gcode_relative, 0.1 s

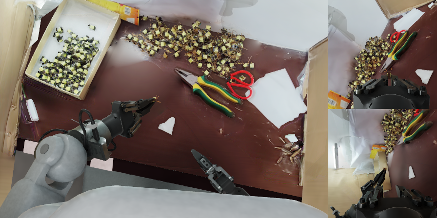R 199 -89 125, 68 68 -28, -18 -22 -96, 31. L 327 25 85, 59 -60 -54, -78 -25 -57, 9. Camera 117 -20 1079, 19 1 -98, 7 -100 0

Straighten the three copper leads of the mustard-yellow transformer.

T1 G91 G1 X7.1 Y6.6 Z4.0 A0.0 B0.0 C0.0 S29.9
T2 G91 G1 X-4.3 Y-1.1 Z7.9 A-0.3 B-5.7 C-1.0 S0.0
